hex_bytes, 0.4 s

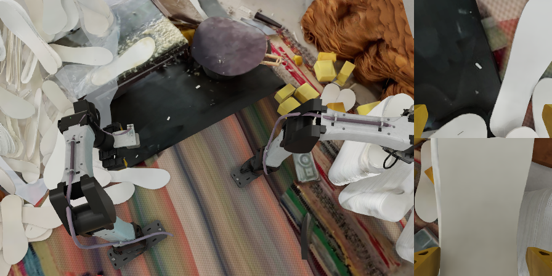R 525 747 270, 31 84 44, 84 -2 -55, 68. L -291 902 288, 28 96 4, 21 -2 -98, 94. Camera 1023, 0 94 34, 100 0 0

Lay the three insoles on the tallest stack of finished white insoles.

8008028018147FD7FC563800800800800800800000
